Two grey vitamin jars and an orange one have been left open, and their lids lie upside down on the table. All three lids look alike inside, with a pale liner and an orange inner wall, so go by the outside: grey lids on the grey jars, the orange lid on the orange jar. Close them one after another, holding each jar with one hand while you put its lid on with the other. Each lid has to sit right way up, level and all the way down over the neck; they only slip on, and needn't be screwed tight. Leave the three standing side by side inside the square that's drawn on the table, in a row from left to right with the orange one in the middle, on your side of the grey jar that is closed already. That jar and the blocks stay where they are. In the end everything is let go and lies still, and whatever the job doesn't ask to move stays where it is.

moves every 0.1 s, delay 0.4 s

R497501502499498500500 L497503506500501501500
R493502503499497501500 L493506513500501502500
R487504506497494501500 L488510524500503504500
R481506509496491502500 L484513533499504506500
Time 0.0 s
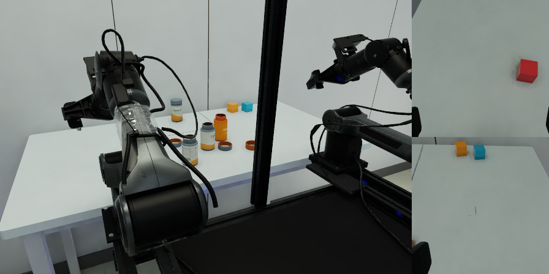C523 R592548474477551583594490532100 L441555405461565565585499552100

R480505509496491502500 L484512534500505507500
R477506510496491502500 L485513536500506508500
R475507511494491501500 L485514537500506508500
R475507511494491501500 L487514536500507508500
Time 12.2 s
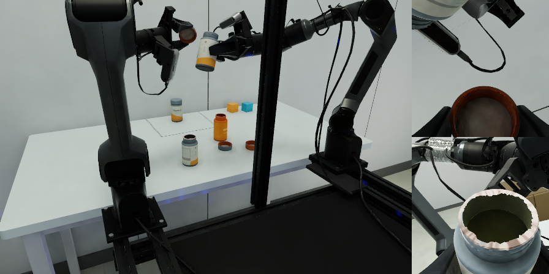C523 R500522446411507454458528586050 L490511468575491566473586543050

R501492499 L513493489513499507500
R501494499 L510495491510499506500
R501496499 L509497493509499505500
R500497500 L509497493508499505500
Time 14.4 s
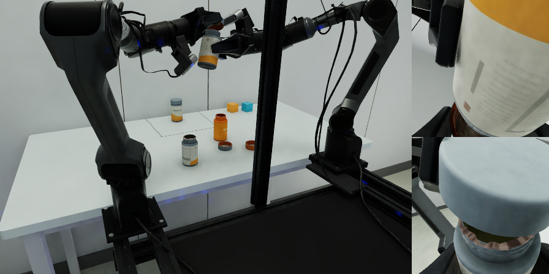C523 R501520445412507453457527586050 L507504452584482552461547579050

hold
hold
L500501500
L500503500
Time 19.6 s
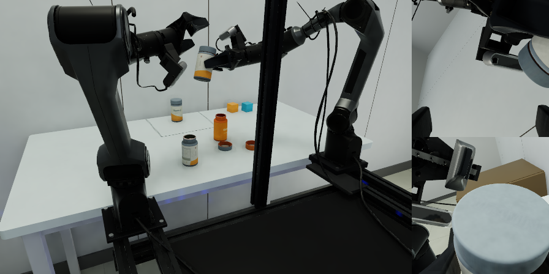C523 R497533466406514468473527592050 L496510454575486565456563564083

R493518531503506497500 L493513513485495490500
R493520533503507497500 L495515513484496489500
R493521536503507496500 L496516514482496488500
R494518531503506497500 L496515512484496490500
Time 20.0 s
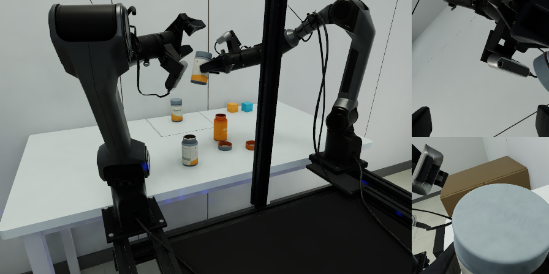C523 R495538476405518475479525595050 L494513457571489569460575552083

R495520533503506496500 L496516513483496489500
R494522535504506496500 L497518514482496488500
R495519530503505497500 L498516512485496490500
R496521532503505496500 L498518513484496490500
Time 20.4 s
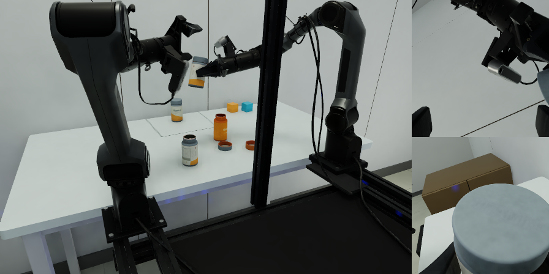C523 R492543486404521482487523596050 L493517461568494573467587538083

R497523535504506496500 L498520514483496489500
R498520530503505497500 L498517512485496490500
R498523531504505496500 L499518512484496490500
R498525534504505496500 L500520513482496489500
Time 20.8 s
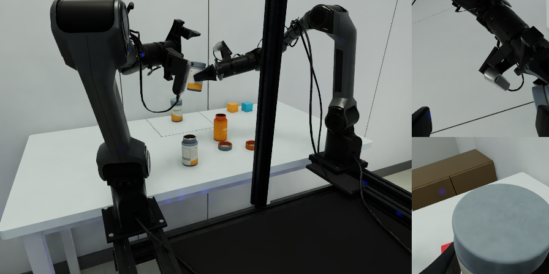C523 R490549496404524488492520598050 L493522465566499575476594523083

R499521529503505497500 L500517511485496490500
R500523530503505496500 L500517512484496490500
R500525533504505496500 L501518513483496489500
R500522528503504497500 L501515511486496490500
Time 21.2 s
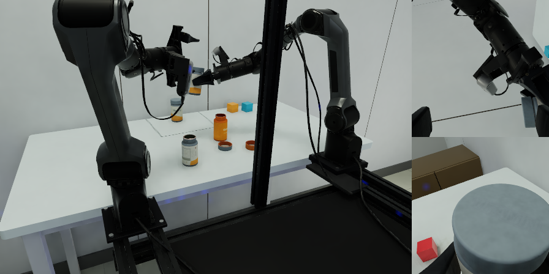C523 R489555505404527493498516599050 L493527469564505577484599507083

R501525529503505496500 L501516511485496490500
R501527532504505496500 L502518513484495489500
R502523527503504497500 L501515511486496491500
R503526528503504496500 L502516511485495490500
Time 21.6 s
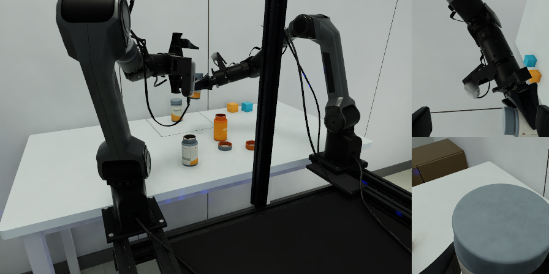C523 R489561515405530499503513599050 L493534472563512577495599489083

R504529530503504496500 L503518512484495489500
R503525525503504497500 L503515511486496491500
R505528526503504496500 L502516511485495490500
R505530527504504496500 L503517512484495489500
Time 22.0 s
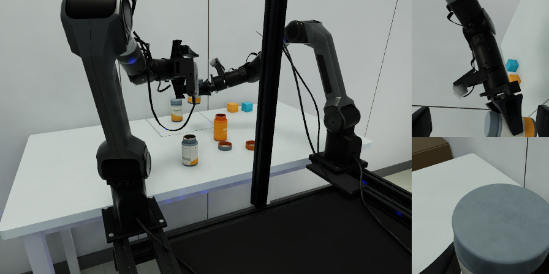C523 R489568524406533504507509599050 L494539475562518577505596474083

R505526523503504497500 L503515510486495491500
R506530523503504496500 L503517511485495490500
R507533524503504496500 L504518512484494489500
R506528520503503497500 L503515510487495491500
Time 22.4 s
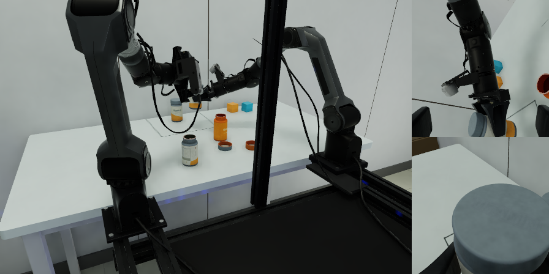C523 R490576531407536508511506599050 L495545478561524575515590459083

R507530518502503497500 L504517511485495490500
R507532516502503497500 L504519513483494488500
R506529512501502497500 L506523515481493486500
R505526508 L507525514480493486500
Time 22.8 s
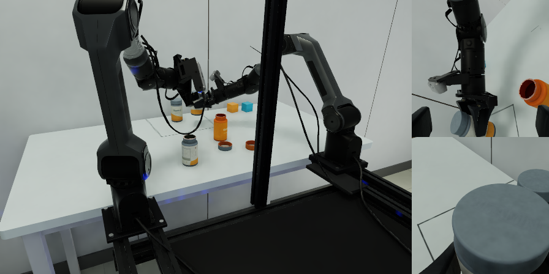C523 R491585538408538513515502599050 L497551482561530574526580446083

R504517505 L507525514480493486500
R503511503 L507524515479492485500
R502507502 L507525514479492485500
R502504502 L508525513480493486500
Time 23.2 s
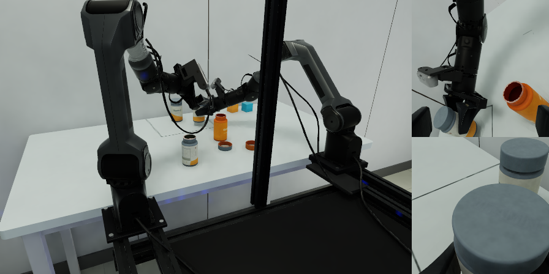C523 R492594543410540515517501599050 L498558486561535571538565434083

R502503501 L508526512481494487500
R502503501 L508524510482494488500
R502503501 L507517507486496491500
R502503501 L507513505489497492500
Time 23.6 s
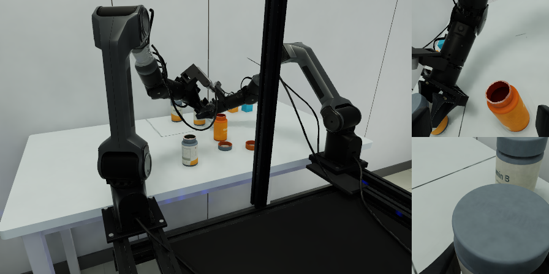C523 R493597543410541516518500598050 L501567490562541567553541426083

R502503501 L507511504491497494500
R501502500 L507509503492498494500
L507507503493499495500
L506506503494499495500
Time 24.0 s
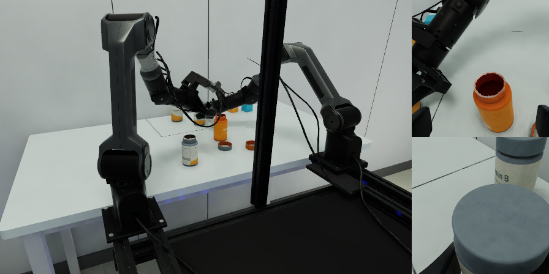C523 R493598543410541516518500598050 L502575494563546563562520424083

L505503501496499497500
L506502501496499497500
L506503501496499496500
L506504501496499497500
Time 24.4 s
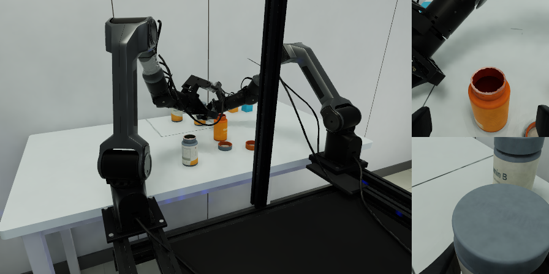C523 R493598544410541516518500598050 L503580495564548560565509424083

L505502500497500498500
L504499500
L504497500
L503497499
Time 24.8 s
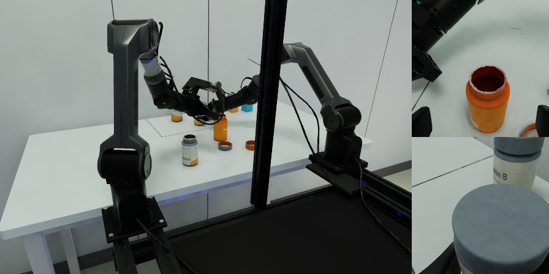C523 R493598544410541516518500598050 L504582496564549559566503425083

L503497499
L503497499
L503498499
L502498500
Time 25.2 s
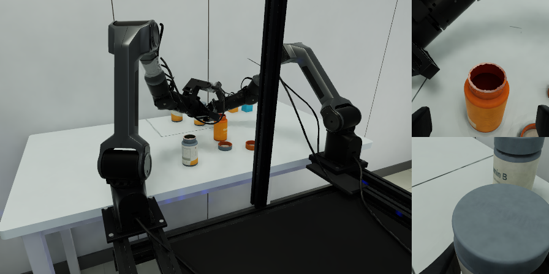C523 R493598544410541516518500598050 L504582496565549558567501425083

L501498500
L500498500
hold
R500500500500500500517
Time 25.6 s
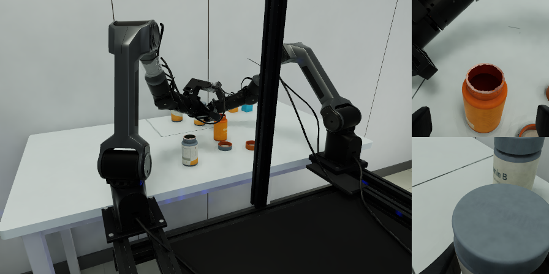C523 R493598544410541516518500598050 L505582496565549558566501425083

R500501500500500500517
R500500500500500500510
hold
hold
hold
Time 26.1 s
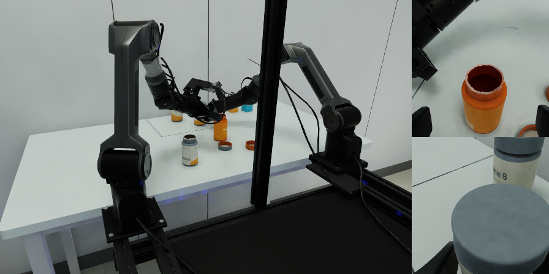C523 R493598544410541516518500598061 L505582496565549558566501425083

R505496499
R510493498
R522487496
R532481494
R525484494
R527489490501499498500
R532494485501498497500
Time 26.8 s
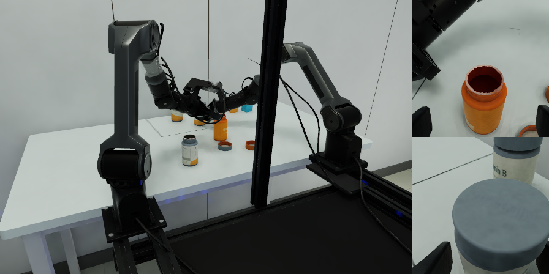C523 R495598543410541516518501598066 L505582496565549558566501425083

R532496484501497497500
R533497482502497496505
R534498478501497496505
R534499475501496496500
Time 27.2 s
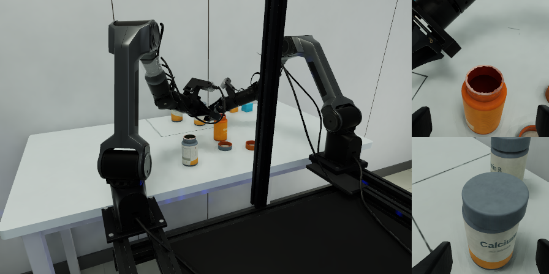C523 R505593541411542517518500598066 L505582496565549558566501425083

R534499472501496496500
R533499470501496496500
R532498468500496497500
R530499467500496497506
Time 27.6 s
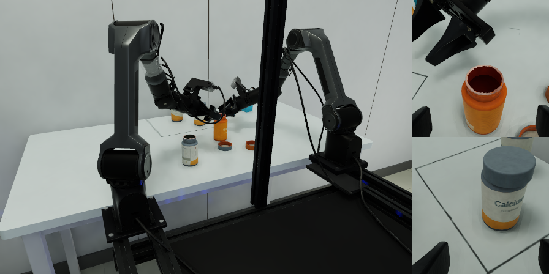C523 R516593535412546515516499599070 L505582496565549558566501425083

R529500465500496498506
R527501464500496498500
R525502462500495498500
R523504461499495498500
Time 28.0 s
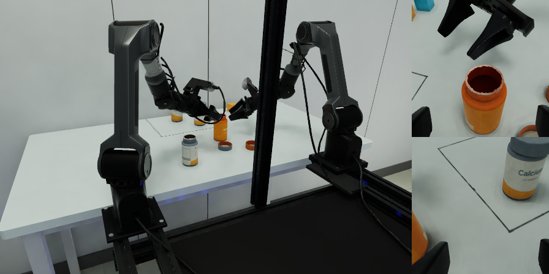C523 R527592526414550512512498599071 L505582496565549558566501425083

R522505461499495498500
R520506459499494498506
R519507458499494498506
R517507459499494499500
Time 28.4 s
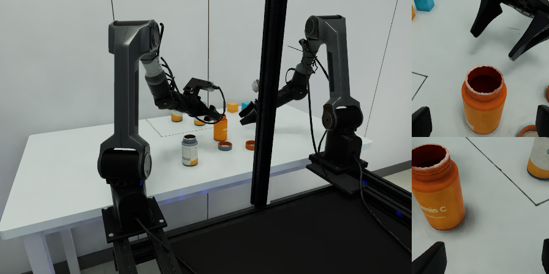C523 R536593515415552508508498600075 L505582496565549558566501425083

R511505471499495499500
R508504474500495500500
R507504476499496500500
R506504475499496500500
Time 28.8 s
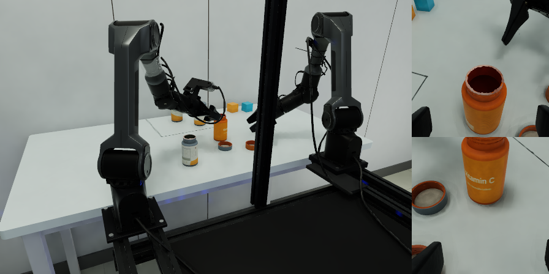C523 R542595502416555502502499600080 L505582496565549558566501425083

R505504477499496500500
R504503480499496500500
R504502483499497501500
R503502485
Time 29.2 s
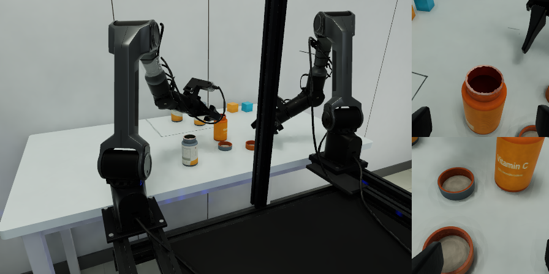C523 R545597494417555499498500600080 L505582496565549558566501425083

R503502486499498501500
R502502486498498500500
R502503486498498500500
R502503486498498500500
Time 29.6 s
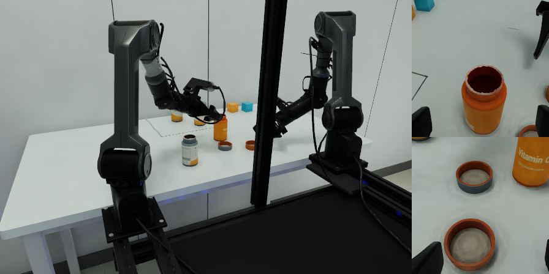C523 R547598490417555496495499600080 L505582496565549558566501425083

R502502489
R501502492
R501501493
R500501493
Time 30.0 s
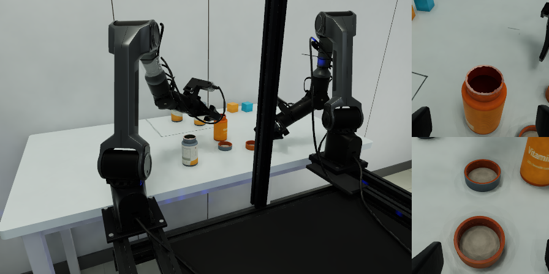C523 R547598487417555495493498600080 L505582496565549558566501425083

R500501494
R500501494
R500501495
R500501496
R500501498
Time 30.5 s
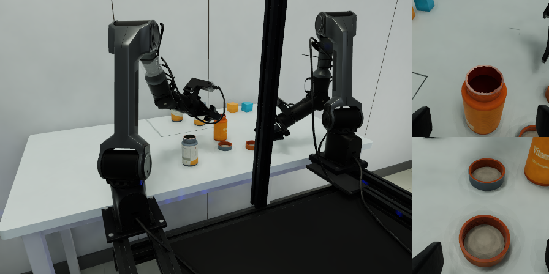C523 R548598486417555495492498600080 L505582496565549558566501425083

R500500499
hold
hold
R498500499499500502500 L502504501501500499500
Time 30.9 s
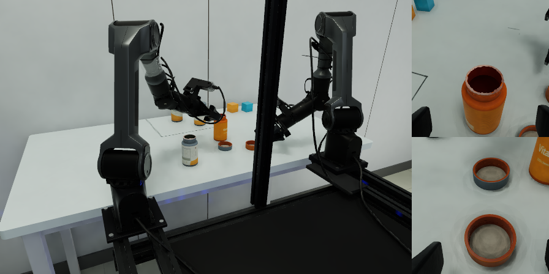C523 R548599485417555493492500600080 L505582496565549558566501425083

R496500499499500503500 L504508501501501498500
R492502499499499505500 L508518505502501497500
R488503500500500507500 L511528507502500496500
R487507502501501506500 L513531511502500497494
R487508503501501505500 L514527513503499497494
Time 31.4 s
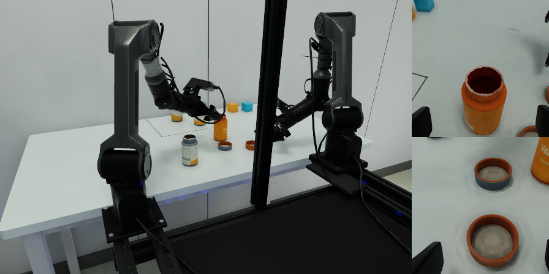C523 R547599484417555492491501600080 L505582496565548558566501425083

R490508503501501503500 L513520513503499498495
R493507504501501502494 L512514512502499498495
R494507505502501501494 L512511511
R495506505502501501495 L511509510
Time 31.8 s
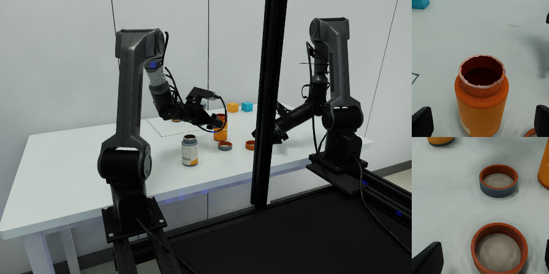C523 R545601483413549491490502600080 L508590498567545559565501424079

R496505506 L510508509
R496504506 L508508508
R497503505 L506507506
R497504505 L506506505
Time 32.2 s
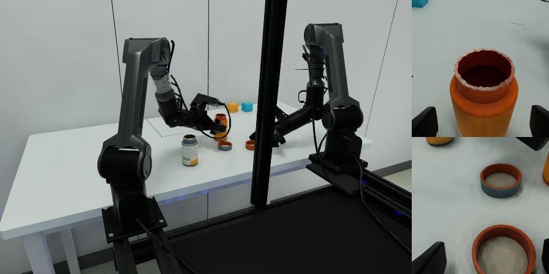C523 R543604482412547491491502600075 L512595501568543560566501425073

R497504505 L507506506
R497504505 L508507506
R498503506 L505507505
R498501506 L502506503
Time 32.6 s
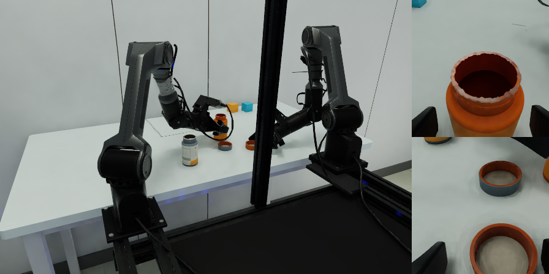C523 R542605483412547491491502600074 L514597503568542560566500425073

R498501506502500500494 L500505502500499501494
R498500506502500500494 L500505502500499501494
R498500505502501500488 L500505502499499501488
R499500504501501500488 L501505501499499501488
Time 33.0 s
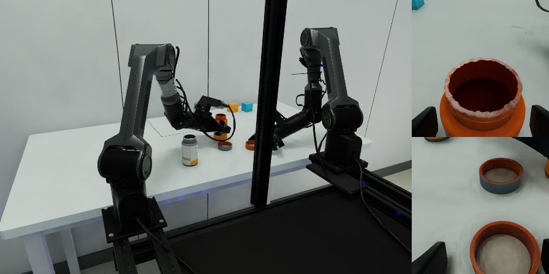C523 R542606482412547491491502600074 L516597504569542560566500424073

R499500503501500500488 L501504501499499501488
R499500501500500500488 L500503501499499500488
R500500500500500500488 L500502501500500500488
R500500499500500500488 L500501500500500500488
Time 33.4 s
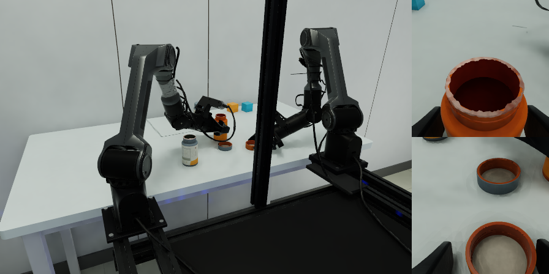C523 R541606483412547492491501600062 L516598504568542560566501425061

R500500500500500500488 L499501500500500500494
R500500500500500500494 L499501500500500500494
R500500500500500500494 L500501499500500500494
R500500500500500500494 L499501499500500500504
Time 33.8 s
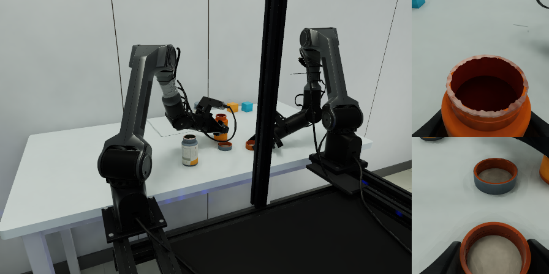C523 R541606484412547492491500600049 L516598504568542560566501425051

R500500500500500500504
hold
hold
R500496501 L500498499
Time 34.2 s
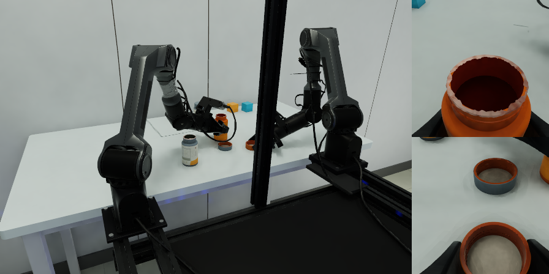C523 R541606484412547492491500600049 L516598505568542560566501425051

R500492502502499500500 L500495499
R499484506507498502500 L501484498500500499500
R499478509511496503500 L502472497500501498500
R498473511516494503500 L503458495501501495500
R498470512520493504500 L505449494502502494500
R497468511522494504500 L504446492502502493500
R496468509523494504500 L503445490501502492500
R495468506524494504500 L502445487501502492500
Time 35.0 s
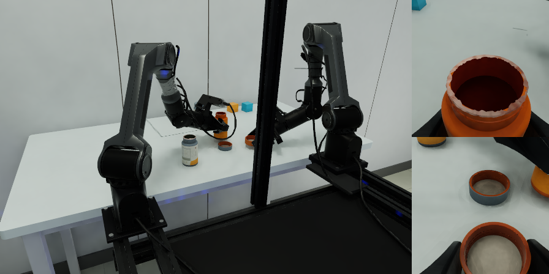C523 R541601486412546494489492599049 L516595504568542560566500425051

R494468502524493503500 L500446486501503491500
R493468499524494503500 L499446483502503491500
R493468496523494503500 L499446481502503491500
R492469495523494504500 L499446478501504491500
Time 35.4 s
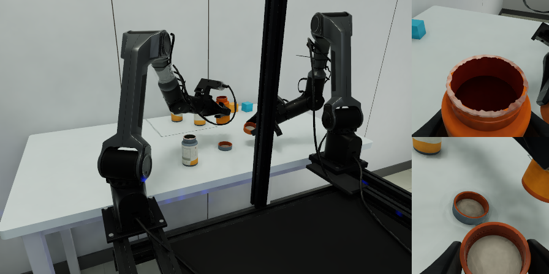C523 R539591490410543500484467593049 L518579502572535560565496424051

R492469496523495504500 L500447477501504491500
R491468496523496505500 L500449474501505491500
R491467496522496505500 L500451471501505491500
R490467496522496506500 L501452468500506491500
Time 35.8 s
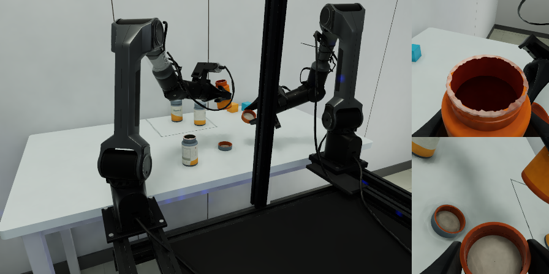C523 R537580490408540504479442579049 L517563497576528559563491423051

R490466496522496506500 L502454466500506492500
R489464497523496506500 L504457464500507492500
R489463498523496507500 L505459462499508493500
R488461499523496507500 L507462459499509494500
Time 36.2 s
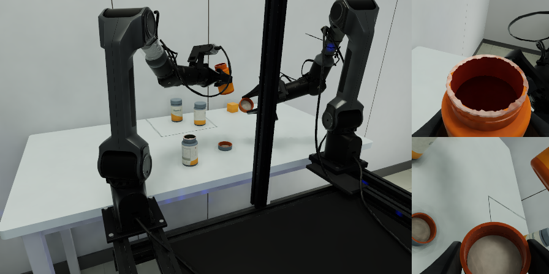C523 R534569489406534508477422559049 L517547490580521556559485420051

R487459500523496507500 L508464457499509494500
R487459500522496507500 L510469455499510495500
R488460500522497507500 L511472455499510496500
R492471501516498505500 L509479466499508497500
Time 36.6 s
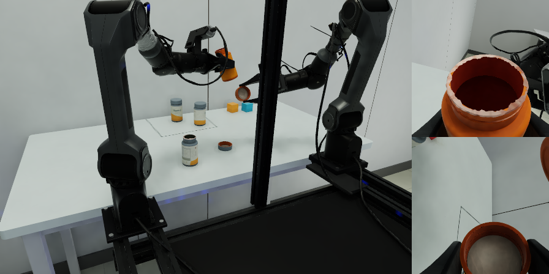C523 R530558487404525510480409535049 L518534479585514550552480417051

R491469501516498506500 L509482467499508498500
R489464500518497506500 L509483466499508498500
R487457498522496507500 L508486470499507498500
R487454496523496508500 L506489477499506499500
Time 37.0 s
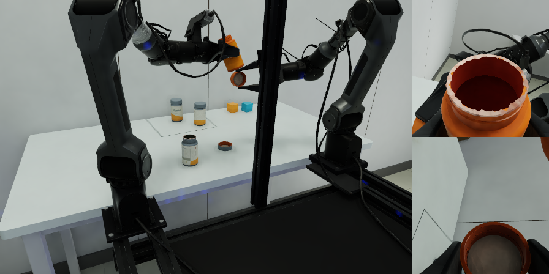C523 R526546485402515508486402511049 L521525467590510542543476413051

R491469499515498505500 L503493487500503499500
R491469498515498505500 L502495492
R490465496517498506500 L501496494
R493472498514499505500 L501495495
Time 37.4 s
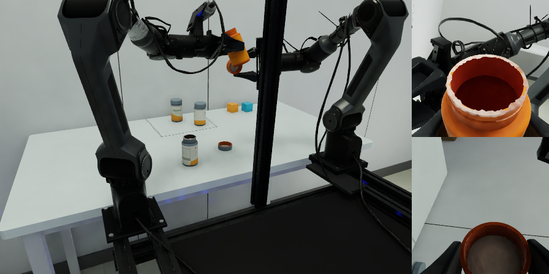C523 R522535484400507504492401489049 L523520458593509536537474411051

R492471496515499505500 L501495495
R491467493517498506500 L501495495
R489461488521496507500 L501496496
R490460486522496507500 L500498498
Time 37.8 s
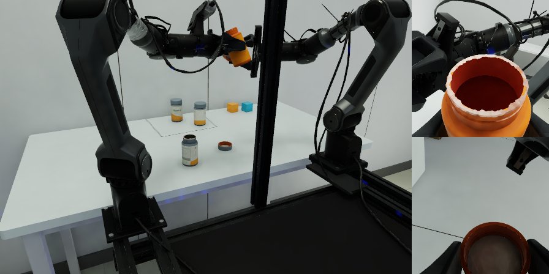C523 R519525481400501500499405470049 L524520457593509534535474410051

R491462482522496507500
R492466480522496507500
R495471476523496507500
R497475475522497507500
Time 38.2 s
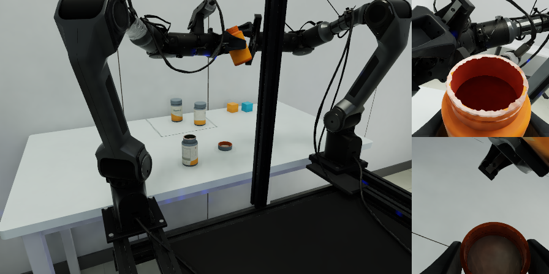C523 R516515477400495493508413452049 L524519456594509534535475410051

R498483482516499505500
R500487484514499504500
R501490485512500503500
R502491485512500503500
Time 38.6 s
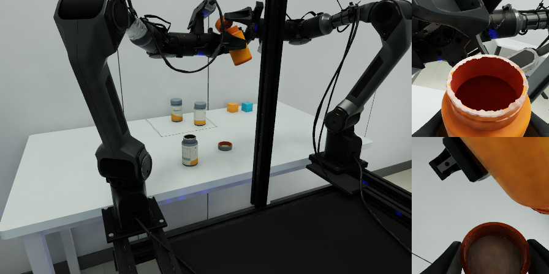C523 R513505469402489484519428433049 L524519456594509534535474410051

R501492488510500503500
R501494494507501502500
R501497496505501502500
R501499496505501501500
